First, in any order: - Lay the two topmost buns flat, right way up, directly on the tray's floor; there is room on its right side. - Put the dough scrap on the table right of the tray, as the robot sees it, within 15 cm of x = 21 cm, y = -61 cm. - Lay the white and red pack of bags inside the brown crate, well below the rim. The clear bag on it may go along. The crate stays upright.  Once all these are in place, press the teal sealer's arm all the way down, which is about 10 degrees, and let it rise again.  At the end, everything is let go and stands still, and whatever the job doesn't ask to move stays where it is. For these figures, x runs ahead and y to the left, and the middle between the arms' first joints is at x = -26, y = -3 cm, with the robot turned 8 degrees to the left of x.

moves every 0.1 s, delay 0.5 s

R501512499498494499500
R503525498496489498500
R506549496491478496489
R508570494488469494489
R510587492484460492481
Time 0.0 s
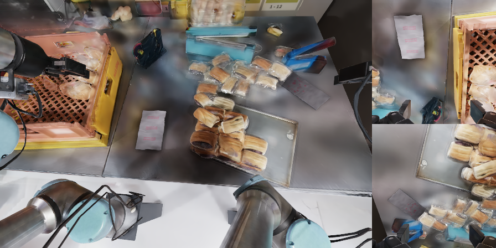C563 R597583321506587548400502509087 L413586337503588547400500508088

R512598490482454491481
R512605489481450490478
R512608489480448490485
R512609489480447490480
R512610488480446489484
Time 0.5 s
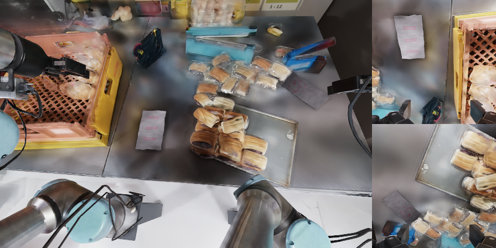C563 R598593320502590544400506493085 L413586337503588547400500508088

R512607488480448490481
R512604489481450490486
R510589490484458492486
R508574492486466493490
R505550494491477496494
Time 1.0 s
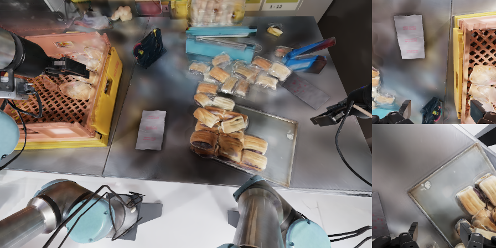C563 R602624318495597524418510443062 L413586337503588547400500508088

R503531496494486497500
R501517498497492499500
R500509499498496499500
R500504499
R500502499
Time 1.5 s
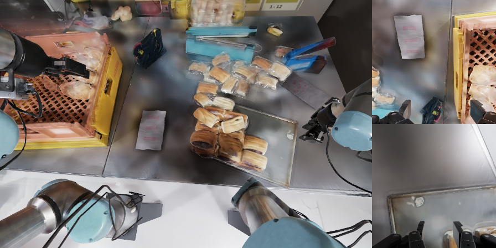C563 R606652315498600504455503411045 L413586337503588547400500508088

hold
hold
hold
hold
R505509508
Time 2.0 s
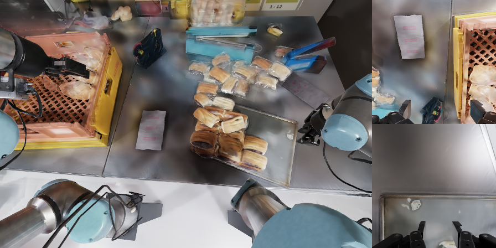C563 R606658314500600500463500407043 L413586337503588547400500508088

R511517516
R520535530
R528549541
R526562537
R521572530
R513565519
R506556510
R502540505
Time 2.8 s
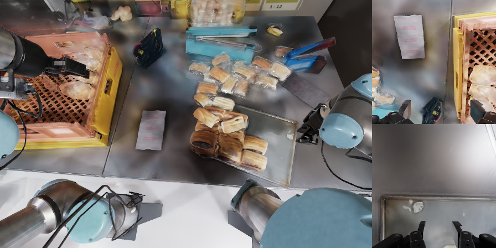C563 R608663317500600499464499407043 L413586337503588547400500508088

R501528502
R500517501
R500510501
R500505501
R500502501
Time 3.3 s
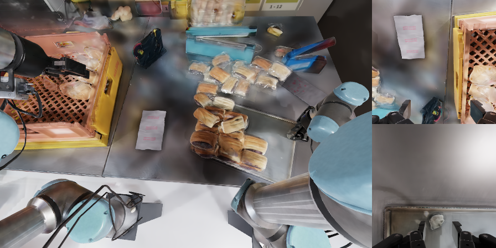C563 R614680326500600499464500407043 L413586337503588547400500508088

hold
hold
hold
R500500500501501500495
R500500500501502500495
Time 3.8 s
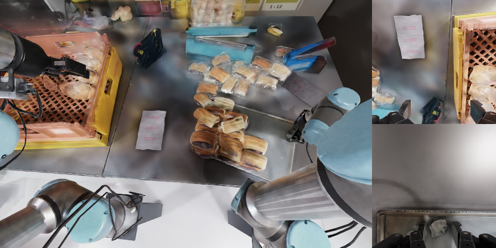C563 R614687326500600499464500407043 L413586337503588547400500508088

R500500500501501500490
R500500500500500500490
R501499500500500500488
R501499500500501500491
R501499500500500500464
R501499500500499500467
R500499500500499500468
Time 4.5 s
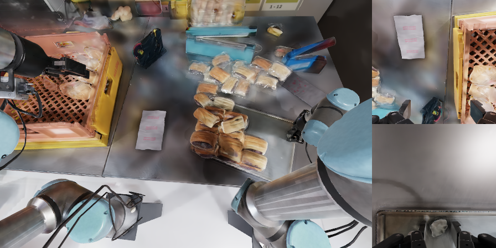C563 R614687326500600500463500407039 L413586337503588547400500508088

R500500500500499500471
R500500500500499500473
R500500501500500500473
R503488500500500500473
R506476499
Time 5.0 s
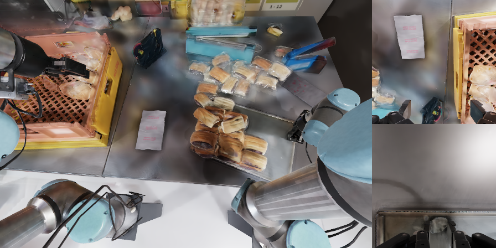C563 R614687326500600500463500407027 L413586337503588547400500508088

R528474493
R550475488
R570482482
R584488479
R579502479
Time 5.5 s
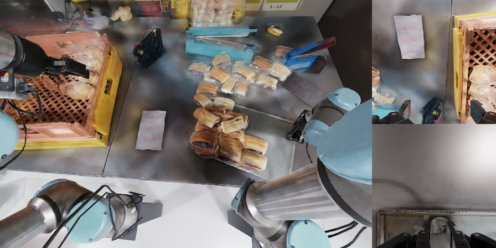C563 R614687326500600500463500407026 L413586337503588547400500508088

R570516481
R549523486
R531526491
R516521495
R508515498
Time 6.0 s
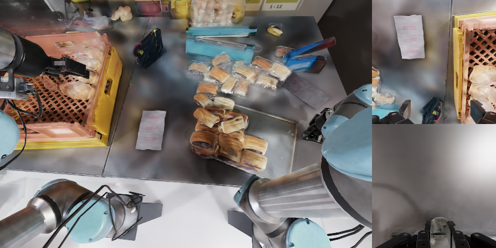C563 R630679323500600500463500407026 L413586337503588547400500508088

R503509499
R500506499
R499504499
R498503499
R498503499
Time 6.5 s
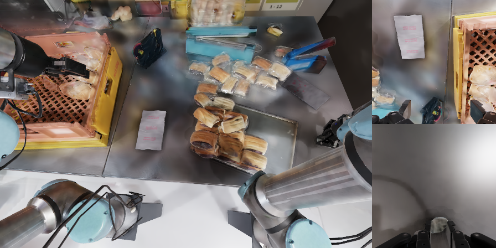C563 R644685319500600500463500407026 L413586337503588547400500508088

R499502499
hold
hold
hold
hold
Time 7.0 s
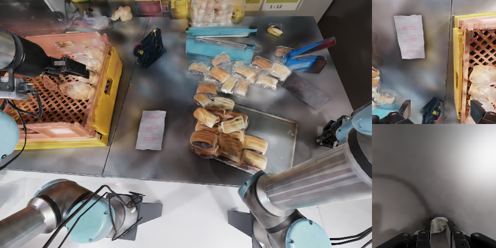C563 R645686319500600500463500407026 L413586337503588547400500508088

R500498500500500500523
R500498500500500500523
R500484500500500500524
R500471500500500500524
R485450503500496500533
R471435506500493500519
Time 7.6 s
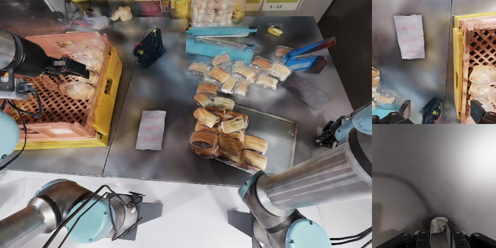C563 R645687319500600500463500407026 L413586337503588547400500508088

R449427509500488500523
R433424512500485500522
R419429513501482500528
R410434514501480499523
R402445515501479499522
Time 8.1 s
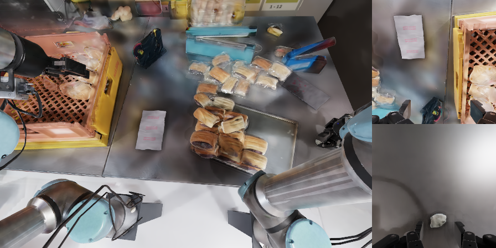C563 R644681319499600500464499407050 L413586337503588547400500508088

R397454515500478499514
R392466516500478500511
R389476516500478500505
R387483516500478500500
R386488517500478500500
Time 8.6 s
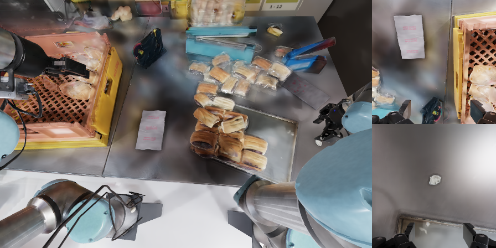C563 R623660322499600500479500402075 L413586337503588547400500508088

R385491517501478500500
R385492517501478500500
R388499516501479500500
R391505516500480500500
R412516513500485500500
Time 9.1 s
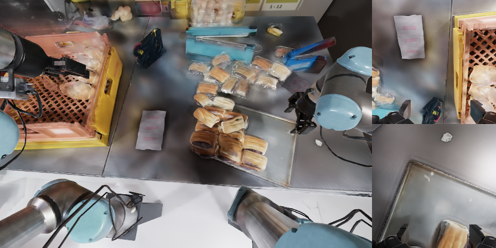C563 R591650327500600500501500400087 L413586337503588547400500508088

R432524510500490500500
R456522506500494500500
R474516504500497500500
R486510501
R493506500
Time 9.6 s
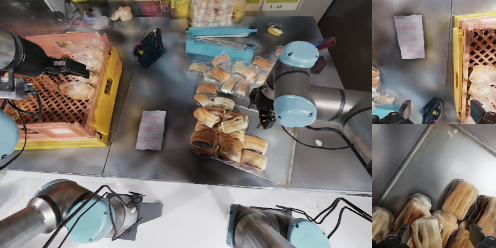C563 R557649331500600500523500403087 L413586337503588547400500508088

R497503500
R499502500
hold
hold
hold
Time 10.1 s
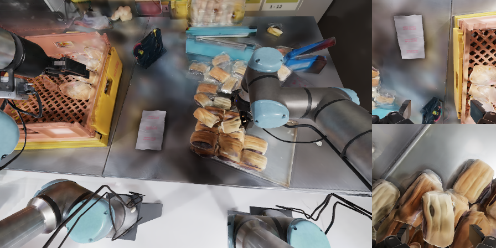C563 R544654333500600500530500405087 L413586337503588547400500508088

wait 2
R501510500500499500500
R502520499
R502528499500498500500
R501533499
R501534500
R501534500
R501526500
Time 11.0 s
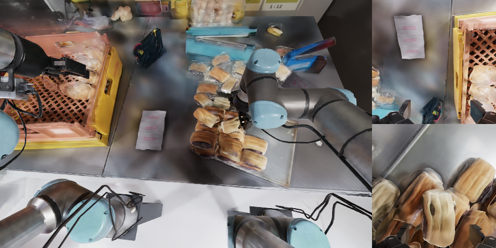C563 R543655333500600500530500405087 L413586337503588547400500508088

R501518500
R500510500500501500460
R500504500500502500460
R500501500500502500460
hold
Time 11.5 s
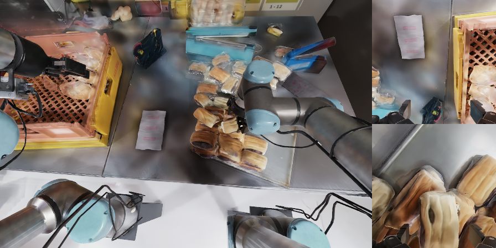C563 R543665333500600500532500405087 L413586337503588547400500508088

R500499500500501500460
R500499500500500500460
R500499500500500500460
R500499500500499500460
R500486500500499500460
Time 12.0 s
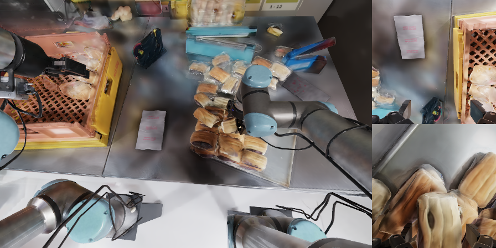C563 R544668333500600500531500405073 L413586337503588547400500508088

R500472500
R519459502500506500490
R537449505501514499490
R564459508501525499490
R585471510501533499490
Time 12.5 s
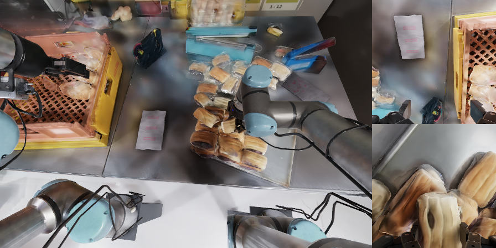C563 R544668333500600500530500405060 L413586337503588547400500508088

R600484511501539500490
R608492512500542500490
R608508511500542500490
R604522511500540500490
R581548508500531500490
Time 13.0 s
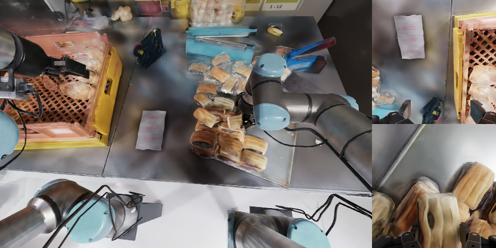C563 R551658334500600500520500402060 L413586337503588547400500508088

R558569506500522500490
R535577502500513500490
R519577501500507500490
R509563500
R504548500
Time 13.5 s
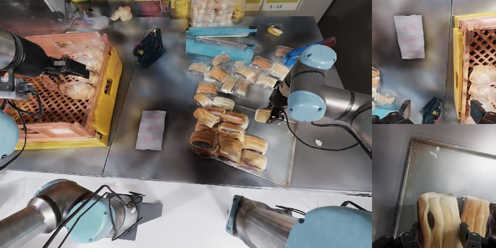C563 R582658338500600500478500402060 L413586337503588547400500508088

R502531499
R501518499
R500509500
R500504500
hold
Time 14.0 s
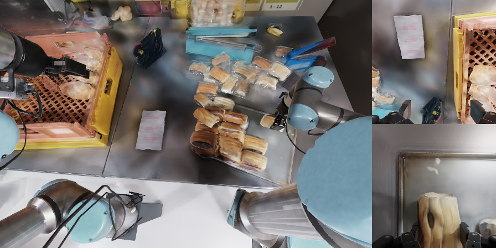C563 R593679339500600500463500407060 L413586337503588547400500508088

hold
hold
hold
R500499500500499500518
R500498500500500500518
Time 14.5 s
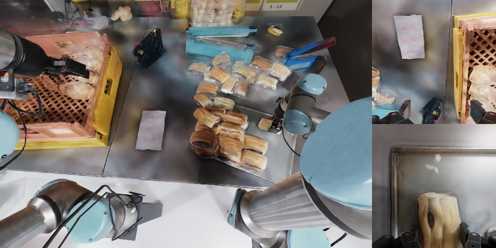C563 R593685339500600500463500407060 L413586337503588547400500508088

R500483500500500500518
R499468500500500500518
R484446502501502500521
R468429504501503500509
R446420505501506500507
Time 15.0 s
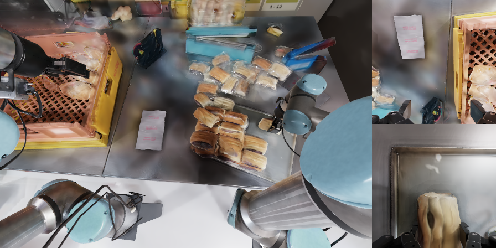C563 R593685339500600500463500407060 L413586337503588547400500508088

R429417506500507499507
R413424506500509499508
R402433506500510499506
R392450506500511500505
R386463507500511500500
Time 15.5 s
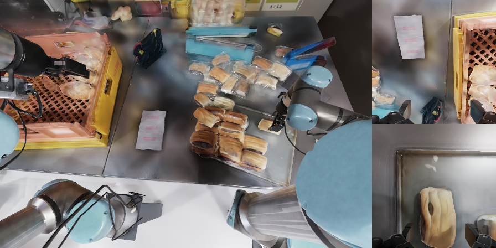C563 R591677339499600500463499407078 L413586337503588547400500508088

R381475507501511500500
R378483507501511500500
R380493507500511500500
R382500507500510500500
R404513506500508500500
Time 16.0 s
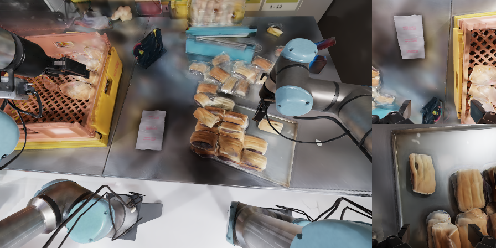C563 R564653341500600500454500411086 L413586337503588547400500508088

R425524504500506500500
R451523503500503500500
R471518502
R485511502
R492505502
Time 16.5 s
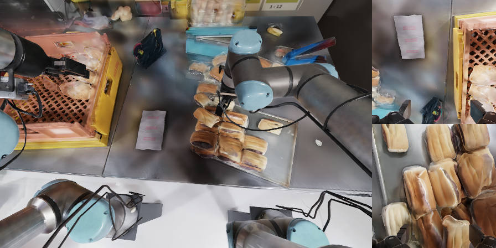C563 R529649343500600500444500417087 L413586337503588547400500508088

R496502501
R498501501
hold
hold
hold
